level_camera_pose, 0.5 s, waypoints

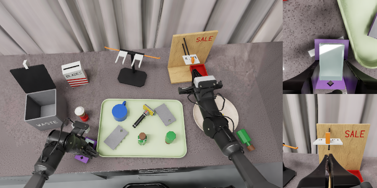R 191 631 415, -16 8 98, 99 0 17, 0. L -247 815 167, 4 99 10, 93 0 -38, 38. Camera 848, -2 89 46, 100 2 0
R548658354484508598599500517000 L438704292504599510593500462038

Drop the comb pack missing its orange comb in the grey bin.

L412664318480582554597524500027
